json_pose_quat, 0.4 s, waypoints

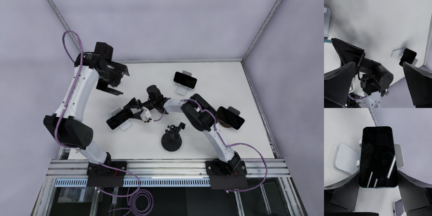R 286 210 85, -47 88 -11, 37 31 87, 70. L 368 214 245, 41 -3 -91, 85 -34 40, 90. Camera -127 5 847, 50 2 -87, 0 -100 -2
{"right": {"position": [0.286, 0.210, 0.085], "rotation": [0.316, -0.001, -0.747, -0.586], "gripper": 0.070}, "left": {"position": [0.368, 0.214, 0.245], "rotation": [0.134, 0.802, 0.559, 0.163], "gripper": 0.090}}

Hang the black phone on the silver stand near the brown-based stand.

{"right": {"position": [0.289, 0.211, 0.083], "rotation": [0.313, -0.011, -0.748, -0.585], "gripper": 0.030}, "left": {"position": [0.369, 0.214, 0.245], "rotation": [0.135, 0.802, 0.559, 0.164]}}
